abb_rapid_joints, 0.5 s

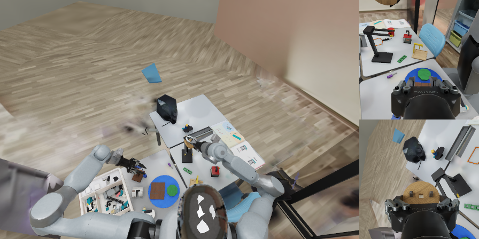R joints 0 53 -19 118 144 6 73, 525 24 357, 57 48 -66, -26 -66 -70, 92. L joints 84 12 -37 -95 -59 -4 72, 354 296 261, -3 -73 -68, -99 -6 11, 39. Camera -56 63 1292, 64 2 -77, 5 -100 1
T_ROB_R: MoveAbsJ [0.1,53.4,-19.4,117.8,144.3,5.6,73.4], vmax, fine, tool0;
T_ROB_R: g_MoveTo 91.9;
T_ROB_L: MoveAbsJ [84.0,12.2,-36.6,-95.3,-58.6,-3.7,72.2], vmax, fine, tool0;
T_ROB_L: g_MoveTo 38.7;

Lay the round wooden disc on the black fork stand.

T_ROB_R: MoveAbsJ [2.4,51.9,-22.1,117.8,145.9,6.9,71.5], vmax, fine, tool0;
T_ROB_R: g_MoveTo 51.3;
T_ROB_L: MoveAbsJ [88.1,22.1,-38.2,-88.9,-57.1,-10.6,73.4], vmax, fine, tool0;
T_ROB_L: g_MoveTo 37.7;
